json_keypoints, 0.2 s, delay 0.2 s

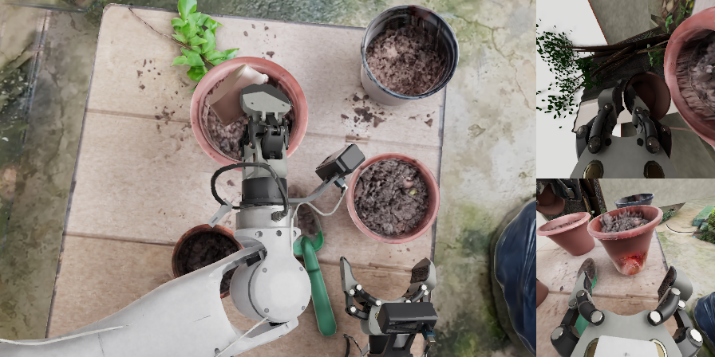R 321 -140 65, 98 14 -11, 13 -98 -14, 119. L 498 70 199, 98 18 -4, -9 29 -95, 4. Camera 294 41 891, 14 0 -99, 14 -99 1
{"right": {"points": [203.0, -157.1, 78.6, 312.1, -71.4, 74.6, 329.8, -208.3, 55.1]}, "left": {"points": [380.2, 48.2, 203.8, 497.1, 73.2, 187.9, 499.2, 66.2, 211.0]}}

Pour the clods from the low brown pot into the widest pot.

{"right": {"points": [203.0, -157.1, 78.7, 312.0, -70.8, 74.7, 329.9, -208.9, 55.0]}, "left": {"points": [377.5, 44.4, 197.3, 495.5, 67.0, 189.7, 496.4, 59.8, 208.3]}}
